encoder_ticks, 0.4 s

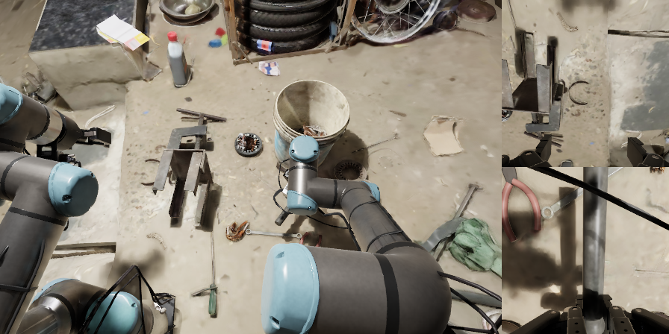R joints 79 -100 141 -140 -96 29, 379 -243 90, 15 -13 -98, 64 77 0, 25. L joints 71 -125 113 -102 -82 -16, 376 337 411, 44 1 -90, 0 100 1, 88. Camera -120 -47 1004, 56 -2 -83, -7 -100 -2
2948,913,3649,450,958,2377,25,2859,621,3329,884,1119,1866,88

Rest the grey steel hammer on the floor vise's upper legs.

3079,978,3453,592,995,2117,0,2859,621,3329,884,1119,1866,88
